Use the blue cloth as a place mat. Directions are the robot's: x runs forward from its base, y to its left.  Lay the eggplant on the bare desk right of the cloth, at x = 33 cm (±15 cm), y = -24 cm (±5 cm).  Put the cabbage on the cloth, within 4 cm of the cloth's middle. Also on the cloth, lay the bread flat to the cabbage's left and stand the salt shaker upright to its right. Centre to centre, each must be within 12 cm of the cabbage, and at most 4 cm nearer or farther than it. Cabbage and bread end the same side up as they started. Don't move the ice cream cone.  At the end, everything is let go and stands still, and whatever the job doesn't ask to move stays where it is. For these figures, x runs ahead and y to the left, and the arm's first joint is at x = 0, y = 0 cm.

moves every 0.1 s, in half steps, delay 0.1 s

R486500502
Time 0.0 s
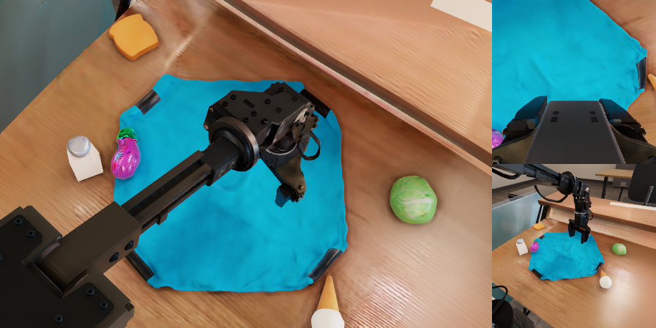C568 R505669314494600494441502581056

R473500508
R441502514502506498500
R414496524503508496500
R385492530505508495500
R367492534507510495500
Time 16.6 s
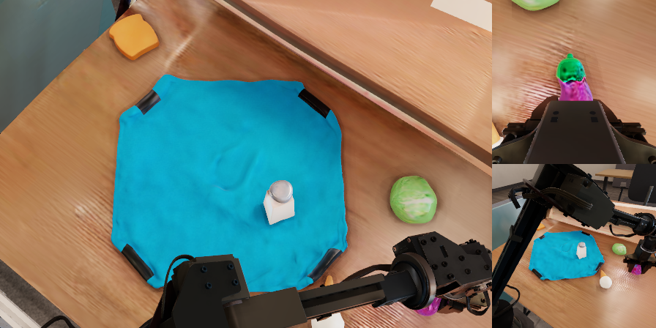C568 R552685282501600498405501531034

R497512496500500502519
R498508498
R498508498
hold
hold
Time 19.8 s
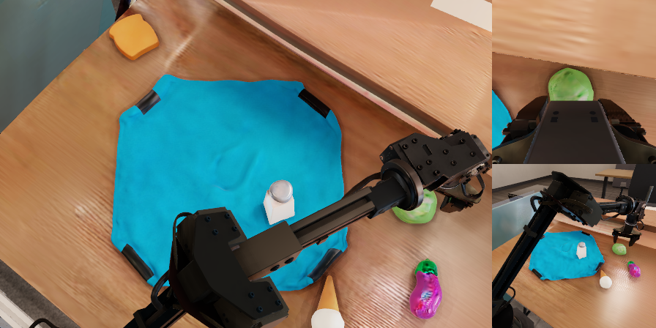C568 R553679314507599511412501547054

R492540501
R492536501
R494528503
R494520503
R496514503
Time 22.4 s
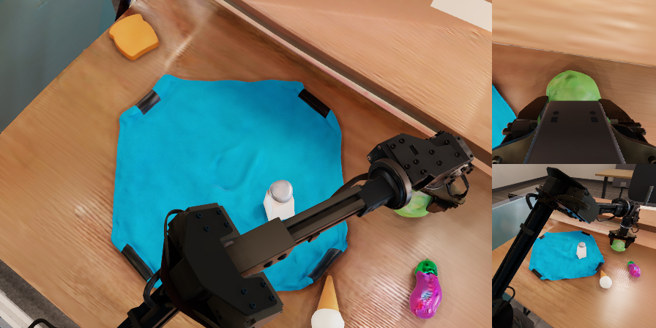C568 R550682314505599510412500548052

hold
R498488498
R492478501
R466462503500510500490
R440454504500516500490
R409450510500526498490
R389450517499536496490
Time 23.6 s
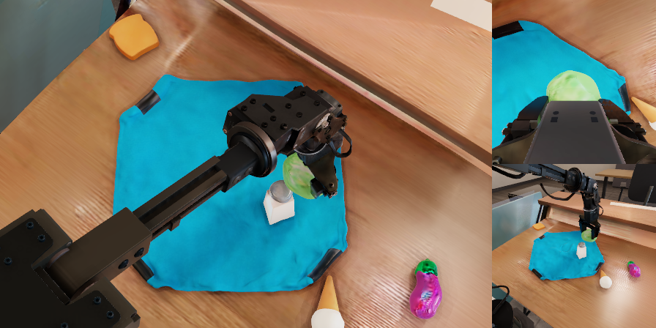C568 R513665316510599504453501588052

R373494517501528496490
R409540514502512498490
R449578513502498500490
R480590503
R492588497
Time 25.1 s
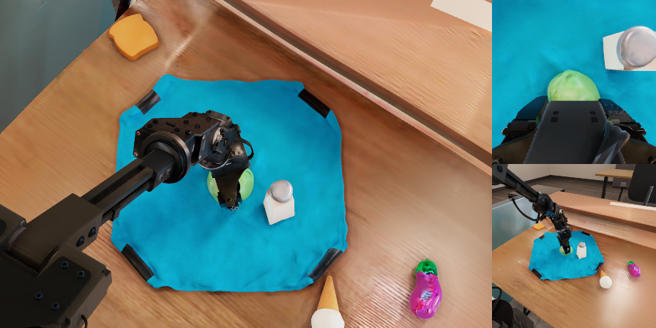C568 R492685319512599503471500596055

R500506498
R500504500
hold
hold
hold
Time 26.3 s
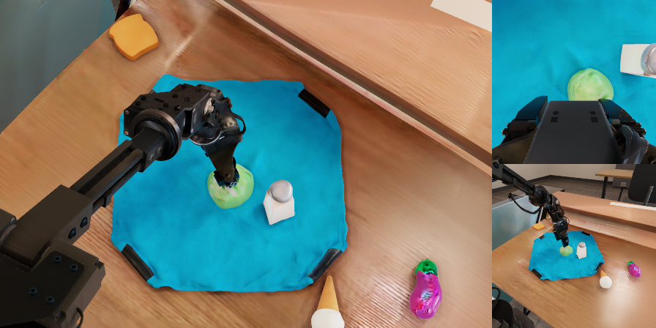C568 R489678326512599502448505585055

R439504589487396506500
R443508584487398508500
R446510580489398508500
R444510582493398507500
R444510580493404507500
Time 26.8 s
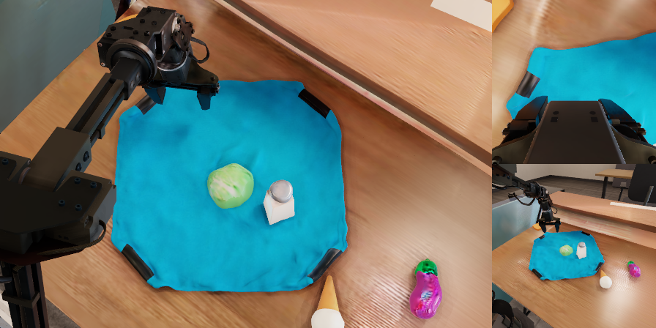C568 R477678347506600501401506508055

R444512580493408507500
R449518573495426507500
R452520567497442504500
R465524543499464504500
R475524526498482502500
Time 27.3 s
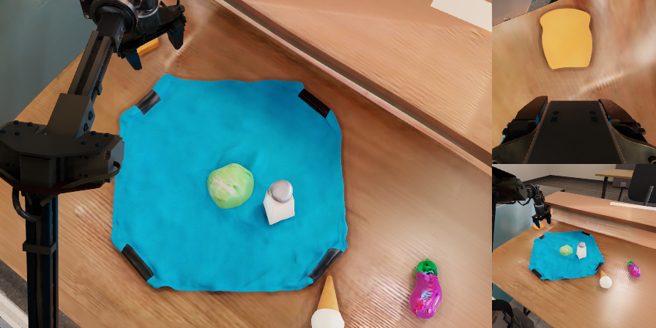C568 R467680365503600500416502445055

R489514510498492502500
R497502504
R496498501
R496498501
R496496501
hold
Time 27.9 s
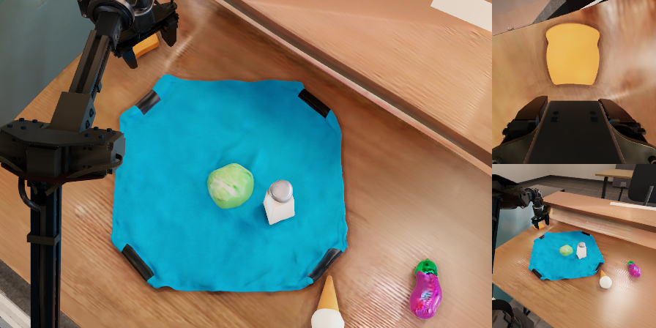C568 R465683367502600499419501441055

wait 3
R498510500500502500500
R500520500
R495526507500504500500
R489532512
R486530514
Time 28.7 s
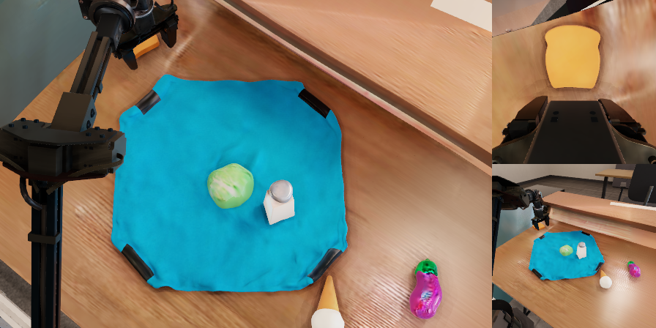C568 R465686368501600499419501441055

R484516518
R486510514
R489508510
R494506503
R498504502
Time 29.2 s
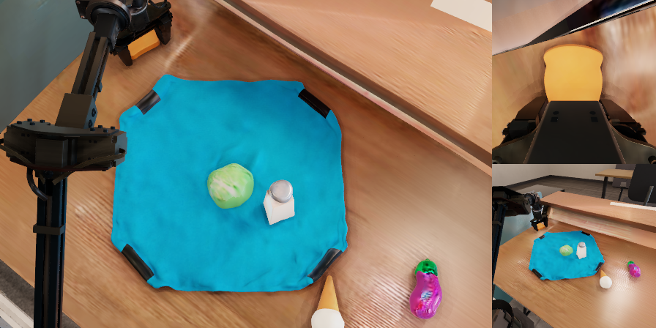C568 R462688371501600500419501441055

R498502500498502500477
R498504500498502500477
R498504498498502500480
R498502498500502500480
R500504498500502500480
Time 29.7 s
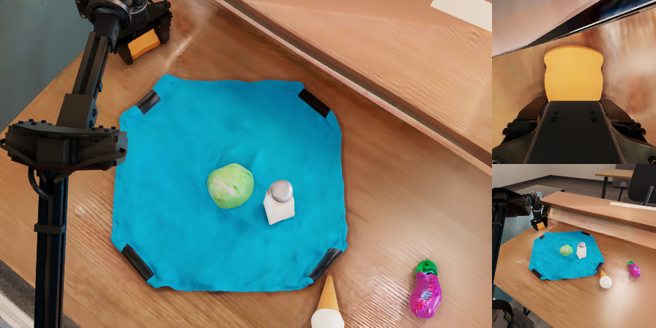C568 R462688372501600499419501442053

R501482494
R504462487
R506468485500498500490
R510474487
R509482489
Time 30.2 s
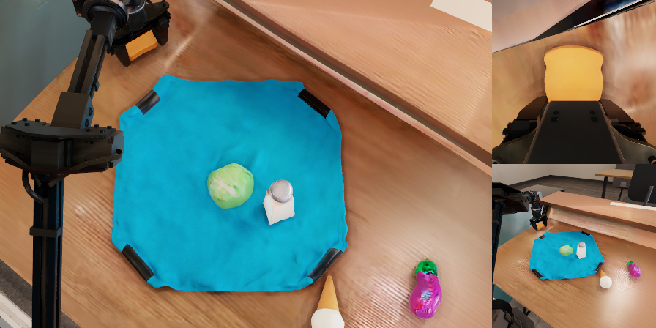C568 R462686369501600497419499442053

R509486489
R509484489504496499490
R511484488
R509486495
R508488499
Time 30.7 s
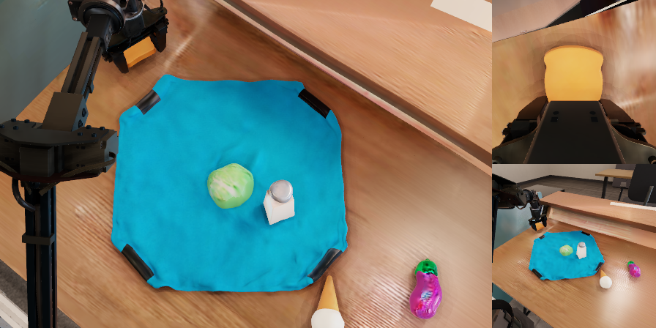C568 R462684366501600497420499440053

R508490501
R506492501
R506492501
R506494501
R504494501
hold
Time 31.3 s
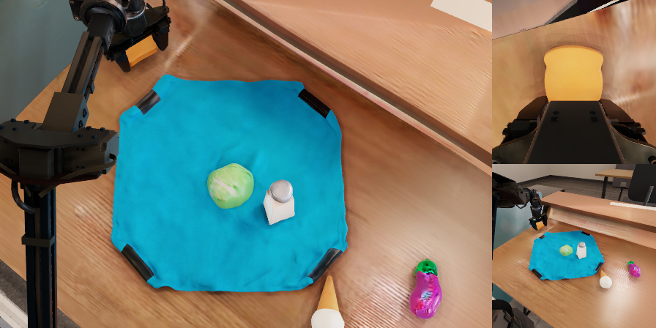C568 R463683366501600498420500440053

hold
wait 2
R507500489
R511498478500498500490
R524496452500494500490
R534492435500490500490
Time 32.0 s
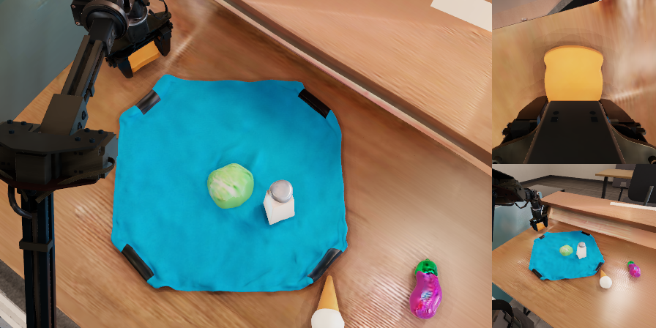C568 R463684364501600498421500439053

R545488413500488500490
R551488402500484500490
R550488405500486500490
R547490413502488500490
R541498426502492500490
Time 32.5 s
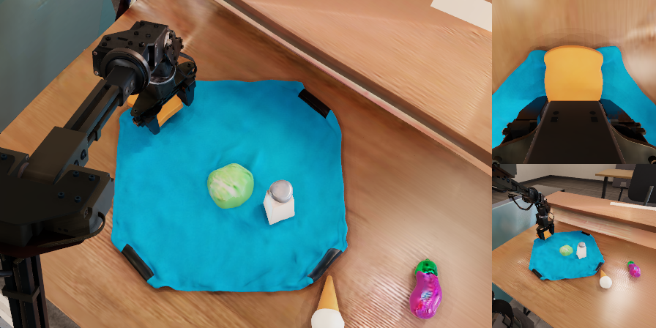C568 R474683341501600497432499426053

R536504435500494500490
R528512452
R519520463500500500490
R510522481
R505522493
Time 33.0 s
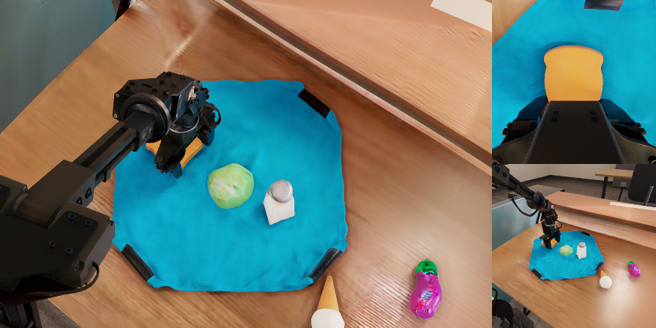C568 R480686328501600498437499423053

R502512500
R500508498
R499508496498500500514
R500506498
R500506498
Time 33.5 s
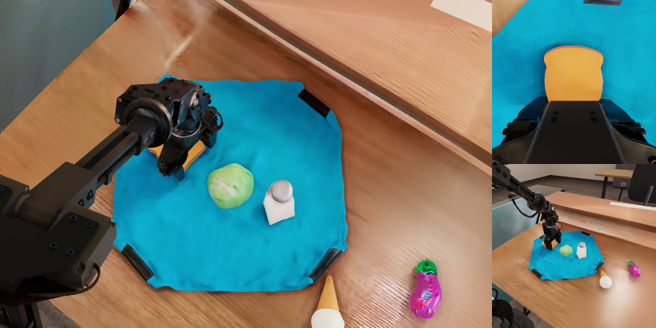C568 R481687328502600500437501423054

R500506498
R500504498
R500504498
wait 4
R500482500
R500466502
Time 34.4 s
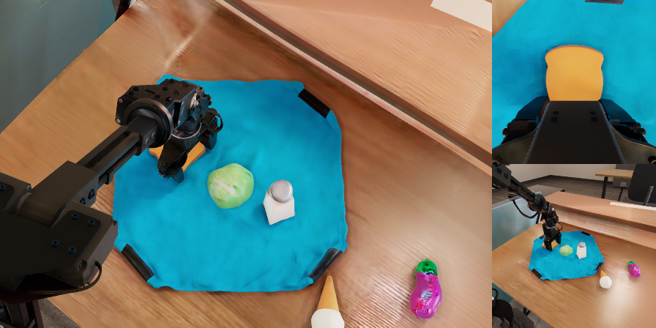C568 R481687328501600499437500423055

R501444504
R503426508
R503432510
R503450508
R501472504
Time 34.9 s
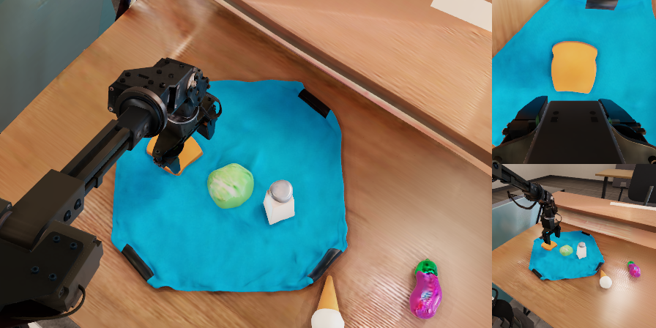C568 R481677328501600497436498423055

R501486504
R501490504
R501490504
R501490504
R501490504
R500494502
R500496502
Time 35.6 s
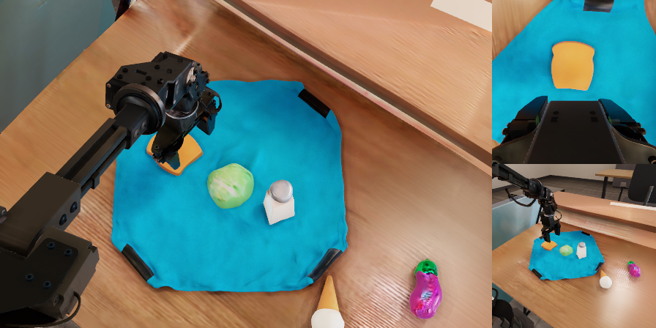C568 R481675328501600498436499423055

hold
hold
hold
hold
hold
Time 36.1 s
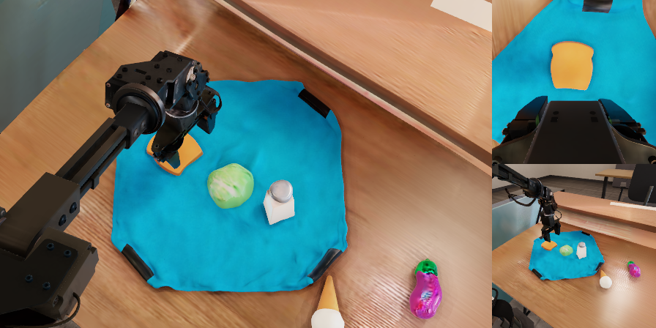C568 R481675328501600498436499423055

hold
hold
hold
hold
hold
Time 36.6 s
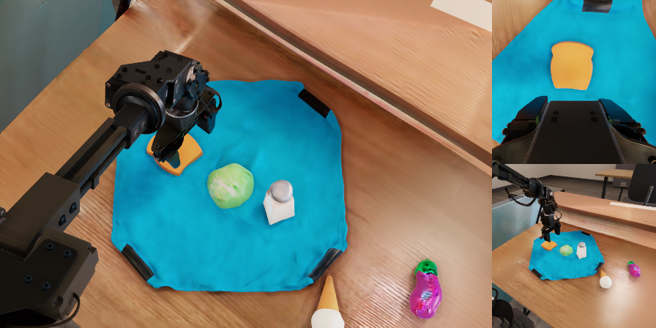C568 R481675328501600498436499423055

hold
hold
hold
hold
hold
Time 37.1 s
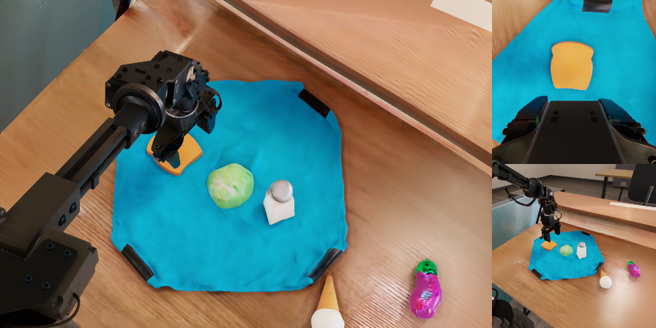C568 R481675328501600498436499423055

done
